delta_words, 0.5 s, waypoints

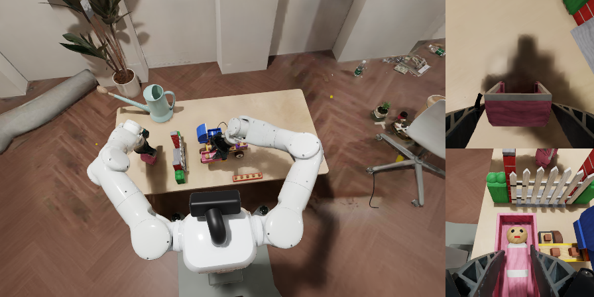R -67 1149 571, -53 84 -9, -17 0 99, 30. L -436 1227 614, 3 100 8, 92 0 -38, 79. Camera 1304, -2 89 46, 100 2 0

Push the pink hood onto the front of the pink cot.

R near 1 tipright 1 L down 14 away 1 tipaway 0 close 3
